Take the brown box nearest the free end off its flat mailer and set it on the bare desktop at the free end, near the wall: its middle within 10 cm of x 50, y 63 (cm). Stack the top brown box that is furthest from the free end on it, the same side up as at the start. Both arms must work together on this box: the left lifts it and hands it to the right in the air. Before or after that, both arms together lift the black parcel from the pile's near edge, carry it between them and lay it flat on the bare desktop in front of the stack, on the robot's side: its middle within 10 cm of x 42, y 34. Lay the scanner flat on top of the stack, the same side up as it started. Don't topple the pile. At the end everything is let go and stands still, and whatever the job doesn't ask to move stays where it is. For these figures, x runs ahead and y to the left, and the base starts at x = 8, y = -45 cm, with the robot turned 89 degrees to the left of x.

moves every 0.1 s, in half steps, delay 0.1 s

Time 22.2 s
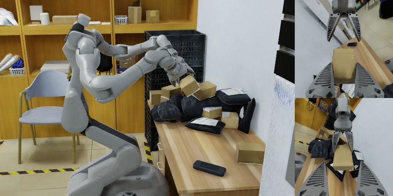C521 R553636679541555573581441499119e454623577 L559644700537554424419558501084e455612806 E500530

R516516527500500498500
R522522538501500496500e521526523
R522516538e522530528
R518510539505500497500
R518506529
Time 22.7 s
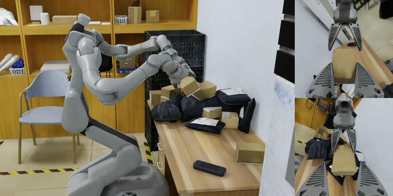C521 R557642687541554573580440499119e458627581 L559644700537554424419558501084e455612806 E500530

R513506520
R510502512
R509502506
R506502501500502500460
R504500501500502500460
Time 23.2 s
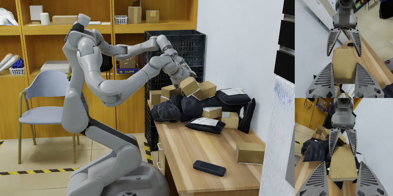C521 R559643691542553574579439498109e460629584 L559644700537554424419558501083e455612806 E500530

R500500500500500502460
R502500500500500500460
R502500500500500500460
R500500500500500500460
hold
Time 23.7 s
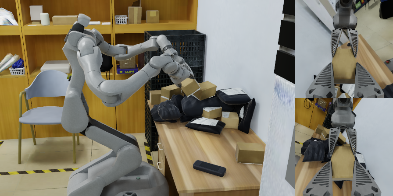C521 R559644691542553574580439498079e461629584 L560643700538553424419558501083e455612806 E500530

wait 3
L498502500500500500538
L498500500500500500538
L495494507500500500533
L493486517500500500508
R510504489502506502490 L484476538e474470526
